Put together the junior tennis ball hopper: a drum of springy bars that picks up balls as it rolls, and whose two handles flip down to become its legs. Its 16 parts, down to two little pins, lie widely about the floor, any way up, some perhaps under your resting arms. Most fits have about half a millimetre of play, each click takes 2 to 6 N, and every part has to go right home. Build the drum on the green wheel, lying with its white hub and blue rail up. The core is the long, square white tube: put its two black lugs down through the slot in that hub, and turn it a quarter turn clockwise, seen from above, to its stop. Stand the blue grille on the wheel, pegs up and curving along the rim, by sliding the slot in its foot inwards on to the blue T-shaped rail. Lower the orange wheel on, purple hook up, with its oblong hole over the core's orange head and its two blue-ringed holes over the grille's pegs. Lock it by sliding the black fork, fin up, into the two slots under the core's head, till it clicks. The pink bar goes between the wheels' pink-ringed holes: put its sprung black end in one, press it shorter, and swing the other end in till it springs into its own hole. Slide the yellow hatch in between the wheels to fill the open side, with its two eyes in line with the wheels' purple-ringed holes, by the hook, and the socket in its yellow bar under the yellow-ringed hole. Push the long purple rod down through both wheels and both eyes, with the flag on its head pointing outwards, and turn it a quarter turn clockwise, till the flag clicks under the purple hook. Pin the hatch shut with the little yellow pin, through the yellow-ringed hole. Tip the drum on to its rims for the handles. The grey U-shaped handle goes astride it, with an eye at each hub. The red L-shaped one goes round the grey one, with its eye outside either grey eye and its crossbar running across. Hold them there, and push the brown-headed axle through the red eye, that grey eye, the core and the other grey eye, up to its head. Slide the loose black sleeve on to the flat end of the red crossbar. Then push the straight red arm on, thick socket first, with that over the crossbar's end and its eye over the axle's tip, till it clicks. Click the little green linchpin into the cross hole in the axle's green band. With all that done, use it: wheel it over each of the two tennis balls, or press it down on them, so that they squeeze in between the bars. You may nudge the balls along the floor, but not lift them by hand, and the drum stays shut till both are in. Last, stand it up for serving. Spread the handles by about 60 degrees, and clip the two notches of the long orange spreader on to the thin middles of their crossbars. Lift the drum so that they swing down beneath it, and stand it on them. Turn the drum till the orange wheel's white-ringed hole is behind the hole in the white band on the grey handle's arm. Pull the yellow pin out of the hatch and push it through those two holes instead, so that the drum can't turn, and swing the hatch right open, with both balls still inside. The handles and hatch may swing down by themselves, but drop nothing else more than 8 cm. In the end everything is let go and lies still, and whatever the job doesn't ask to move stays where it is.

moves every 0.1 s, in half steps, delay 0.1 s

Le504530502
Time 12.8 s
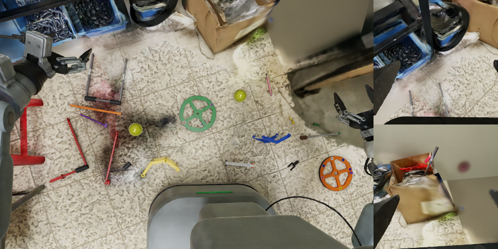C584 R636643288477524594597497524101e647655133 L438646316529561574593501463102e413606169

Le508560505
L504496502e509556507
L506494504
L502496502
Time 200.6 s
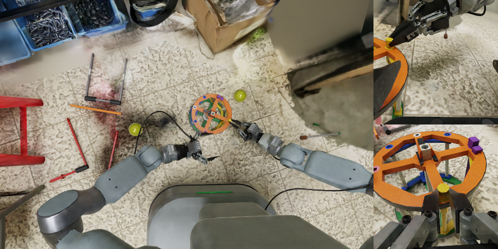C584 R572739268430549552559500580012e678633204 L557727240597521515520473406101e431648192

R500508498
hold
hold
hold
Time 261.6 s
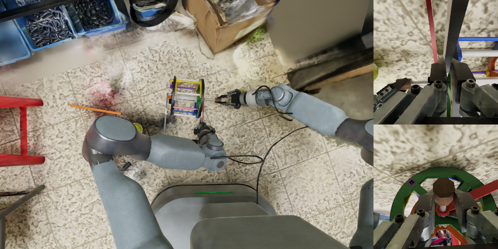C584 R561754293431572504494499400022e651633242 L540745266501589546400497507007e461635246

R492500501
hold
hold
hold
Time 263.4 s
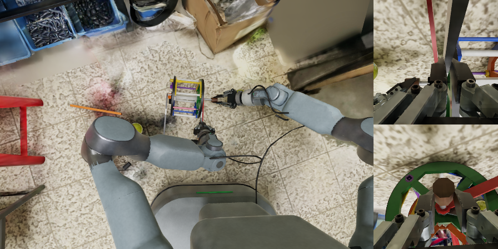C584 R556754294431572504494499400022e649634243 L540745266501589546400498506007e460635246

R484498501
R482498501
R476498502
R474498502
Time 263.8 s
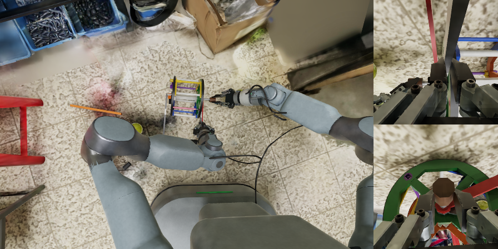C584 R553754294431572504494499400022e647634244 L539745266501589546400498506007e460635246

R482498501
R488498501
R486498501
R486498501
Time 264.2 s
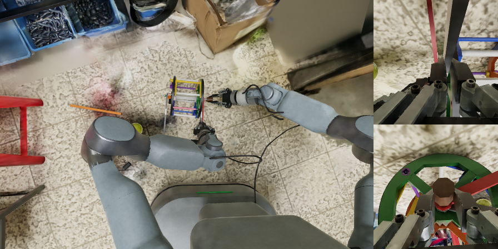C584 R549754294431572504494499400022e645635245 L540745266501589546400498506007e460635246

R486500501
R484500501
R486498501
R494498502
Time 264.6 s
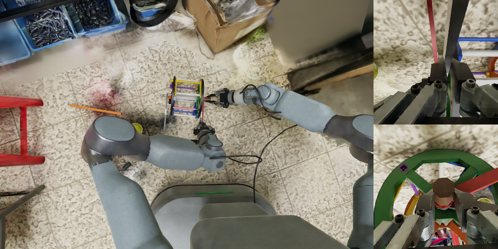C584 R547754294431572504494499400022e644635245 L540745266501589546400498506007e460635246

hold
hold
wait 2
L500516498516500499494
L498532496532500499494
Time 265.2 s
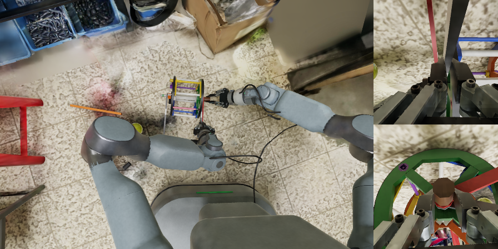C584 R547753295431572504494499400022e644635245 L540745267501587549400498506007e461636245

R496500494 L497530488520500500494
R496500494 L497528490516500499494
L498526496522500500494e507552462
L498530494522502500494e500560450
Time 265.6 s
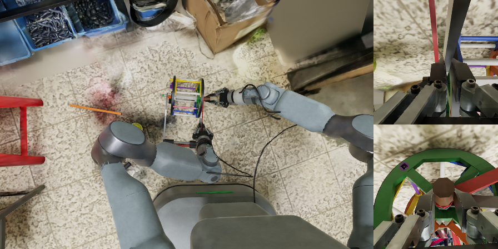C584 R547753295431572504494499400022e644635245 L540751266502577564400498505007e465643242

L498520496510500499494
L496516498508498499494
L500514502512498499494e493536459
L500516502514500501494e490542447
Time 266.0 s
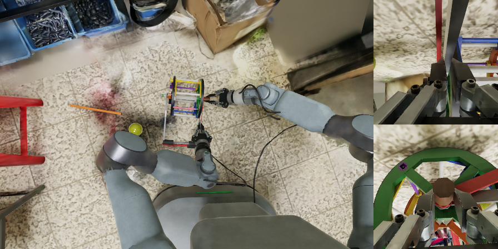C584 R546753294431572504494499400022e644635245 L540754265503570571400499505007e465651235

L498516502512500499494
L498516500512500499494
L500514500510500499494e496530455
R500500500500500500514 L500508500504500500514e489522461
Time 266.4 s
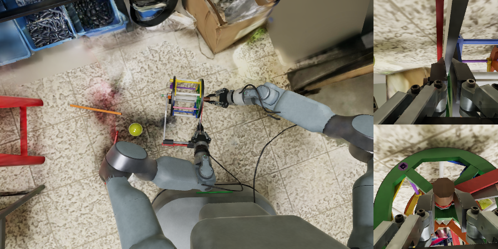C584 R546753294431572504494499400022e644635245 L540757266503563578400499505007e465658228

R500500500500500500513 L498504500500498500513
R502502502500500498511 L498502500500500500511
R506504502 L498504498
R504502502 L496502498
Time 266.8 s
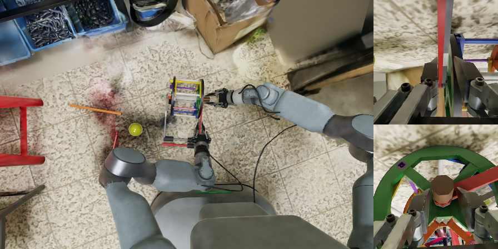C584 R546753294430572504494499400033e644635246 L540757266504562578400499505019e464660224

R504502502 L496502498
R504502502 L496502498
L496502498
L496502498
hold
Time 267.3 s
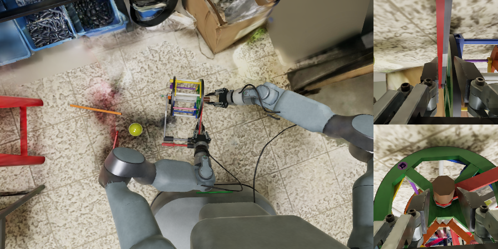C584 R546753294431572504494499400033e644635246 L540758266503562578400499505019e464660224

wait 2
L499490488
L500480476
L501476466e475512458
L501474464e470518445
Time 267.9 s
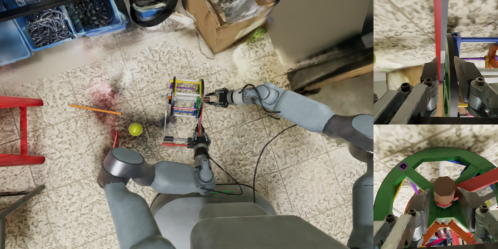C584 R546753294431572504494499400033e644635246 L540754262504561579400498507019e461660222

L480478474490500503531
L471474492481504507531
L442470523471512514522e425434514
L425470538458518519506e414412521
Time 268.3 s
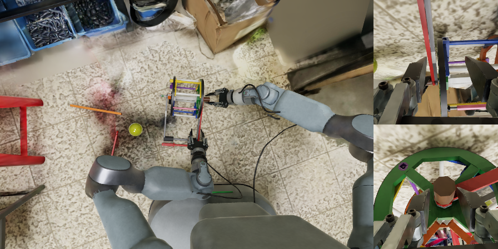C584 R546753294431572504494499400033e644635246 L533752257502571570401493510047e453656218

L415468535458516521500
L426466520460516519500
L422478498458516521500
L416480495458518521500
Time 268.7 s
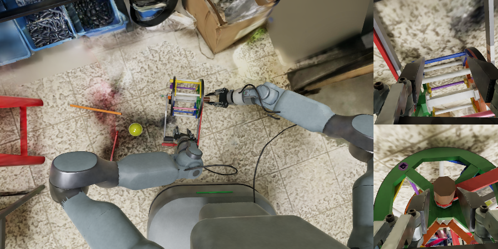C584 R546753294431572504494499400033e644635246 L515749258496591542405483527050e438639222

L413486485456518523500
L407490482458516525500
L410494475458518523500
L404500468456518525500
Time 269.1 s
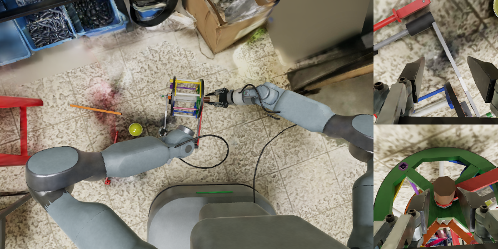C584 R546753294431572504494499400033e644635246 L497747252483598509414481547050e435627228

L405508460456516525500e552406604
L407512458456518525500e606376651
L389518453458520529500e641396644
L381524452461520531500
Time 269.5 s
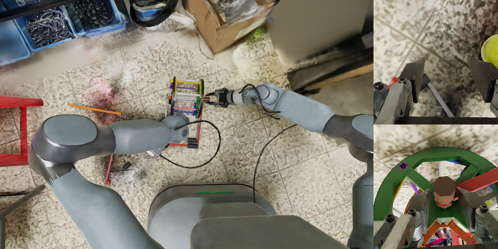C584 R546753294431572504494499400033e644635246 L481749238469592478423489563050e448613246

L399540434464518527500
L413550431468516524500e643546546
L426554428472512518500e617566519
L433554436477512516500
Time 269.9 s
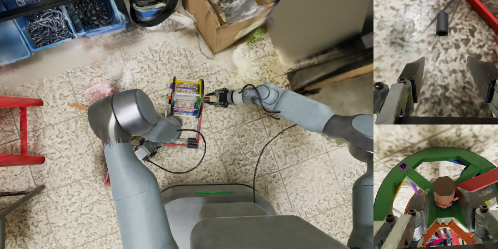C584 R546753294431572504494499400033e644635246 L463758223451577459433497574050e476613261

L453540464487506509500
L475528486
L484518499
L491514493e514512499
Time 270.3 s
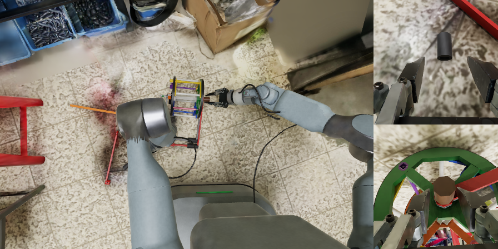C584 R546753294431572504494499400033e644635246 L455765215446571455436499577050e486623260

L496508498e518506501
L498504504
L502502504
L504502502
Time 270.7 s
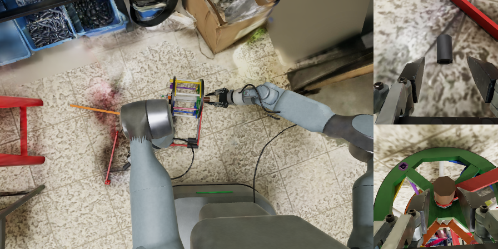C584 R546753294431572504494499400033e644635246 L454766215446571455436499576050e486623260

L504502502
L504502502
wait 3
L504478504515502483500
L507454507531502464500
L497450490520500472500
L498472478509498485500
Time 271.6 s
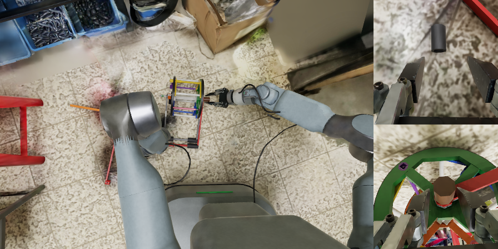C584 R546753294431572504494499400033e644635246 L455763217457584467437498577050e478613261

L497502486505500492500e463496489
L487514489e471514488
L493520489
L494518496
